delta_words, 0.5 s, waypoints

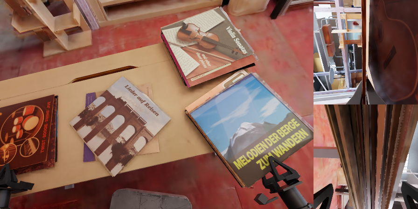R 317 699 56, -37 14 92, -4 -99 13, 89. L -647 664 46, -21 13 97, 3 99 -13, 4. Camera 725, -10 92 39, 99 10 0

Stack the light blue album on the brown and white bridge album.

R right 7 down 1 away 7 tipnear 1 tipright 1 open 1 L left 1 away 4 tipnear 1 cw 1 close 4
